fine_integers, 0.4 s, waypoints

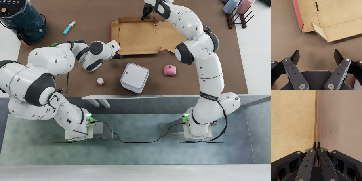R 715 -46 37, -8 37 -92, 100 5 -6, 4. L 399 162 40, 33 -14 -93, -23 -97 7, 83. Camera -156 16 1131, 27 0 -96, -1 -100 0
71504,-4643,3740,-19455,-20169,-3149,405,39883,16206,3988,29713,-3250,5267,8330

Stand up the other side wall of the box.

71493,-4647,3695,-19453,-20169,-3140,0,40088,15762,1250,29875,-3075,5129,8297
